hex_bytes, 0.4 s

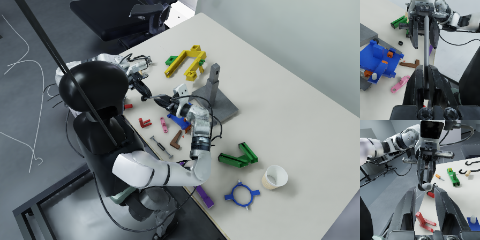R -76 648 488, -85 6 52, 51 32 80, 22. L -115 655 512, 70 27 -66, -54 -40 -74, 6. Camera 824, 0 85 52, 100 0 0

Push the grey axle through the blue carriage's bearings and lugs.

8047FA83F800800800C9E800800800800800800FFF
